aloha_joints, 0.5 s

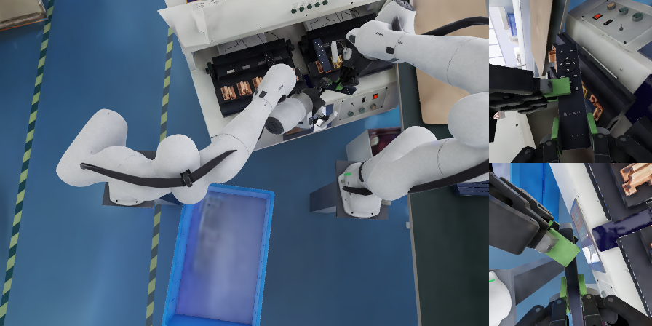R joints 53 -15 -43 -149 13 122 -88, 334 -341 163, -32 30 -90, 95 10 -31, 16. L joints 62 -68 -112 -100 31 195 -3, 329 -288 171, 66 -61 -44, -33 29 -90, 35. Camera -217 3 1258, 20 0 -98, 5 -100 1
[1.087, -1.186, -1.957, -1.743, 0.540, 3.398, -0.056, 0.40, 0.917, -0.257, -0.751, -2.595, 0.225, 2.122, -1.536, 0.18]

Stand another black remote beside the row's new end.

[1.061, -1.179, -1.943, -1.773, 0.541, 3.402, -0.055, 0.64, 0.894, -0.272, -0.763, -2.611, 0.201, 2.129, -1.525, 0.00]
